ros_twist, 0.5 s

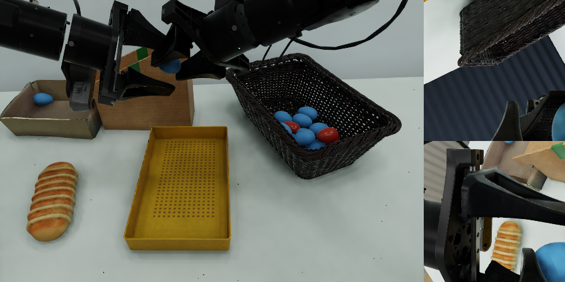R 417 76 215, 28 79 -55, 37 -62 -69, 37. L 420 85 208, 23 -86 -46, 89 0 46, 64. Camera 29 13 416, 75 2 -66, 1 -100 -2

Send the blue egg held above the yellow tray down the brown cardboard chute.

right_twist: {linear: {x: -0.001, y: 0.000, z: -0.001}, angular: {x: 0.00, y: 0.00, z: 0.00}}
right_gripper: {position: 0.026}
left_twist: {linear: {x: -0.001, y: 0.000, z: -0.001}, angular: {x: 0.00, y: 0.01, z: 0.00}}
left_gripper: {position: 0.000}
